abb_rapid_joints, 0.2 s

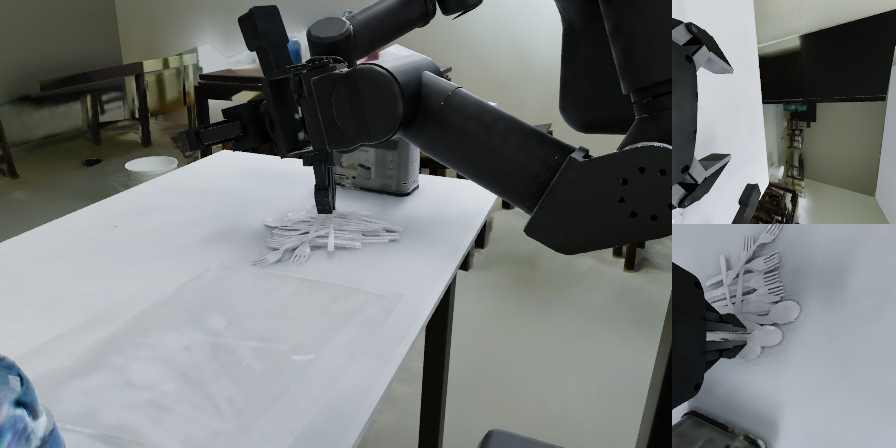R joints -70 -18 98 -71 -144 43 -62, 401 -32 32, -5 -1 -100, 24 -97 0, 14. L joints 19 10 2 -135 9 38 -5, 454 213 201, 94 -17 -30, -17 -99 1, 107. Camera -50 860 392, 40 -84 -37, -90 -44 0
T_ROB_R: MoveAbsJ [-69.9,-18.1,97.7,-70.7,-144.2,43.3,-62.1], vmax, fine, tool0;
T_ROB_R: g_MoveTo 13.5;
T_ROB_L: MoveAbsJ [18.7,9.8,2.1,-135.0,8.7,38.4,-4.7], vmax, fine, tool0;
T_ROB_L: g_MoveTo 106.6;

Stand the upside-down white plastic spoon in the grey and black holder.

T_ROB_R: MoveAbsJ [-69.5,-17.9,98.0,-70.0,-143.6,43.3,-61.5], vmax, fine, tool0;
T_ROB_R: g_MoveTo 13.2;
